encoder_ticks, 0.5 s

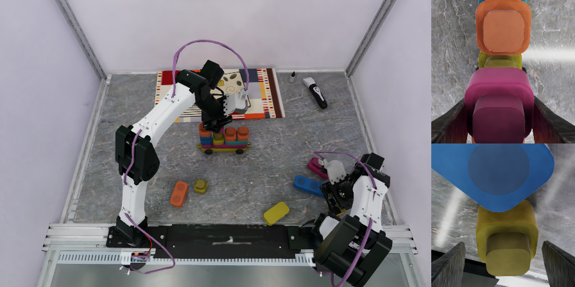R joints -35 57 31 -59 -8 -58, 99 -380 36, 15 7 -99, 41 -91 0, 57. L joints -33 118 117 -71 24 52, 351 28 161, 1 -49 -87, -100 -2 0, 42. Camera -167 8 951, 49 3 -87, 1 -100 -3
1652,2693,2397,1376,1960,1393,57,1676,3393,3382,1242,2321,2645,42

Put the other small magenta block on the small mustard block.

1648,2698,2362,1425,1954,1384,57,1681,3357,3288,1328,2326,2649,24
